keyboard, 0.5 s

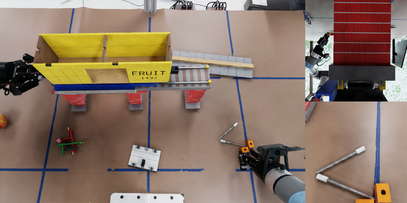R 369 782 75, -5 86 51, 99 -1 12, 43. L -335 573 312, 100 0 3, -3 0 100, 21. Camera 806, 1 94 35, 100 -1 0

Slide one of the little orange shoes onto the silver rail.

R> f1 x40 L> x21
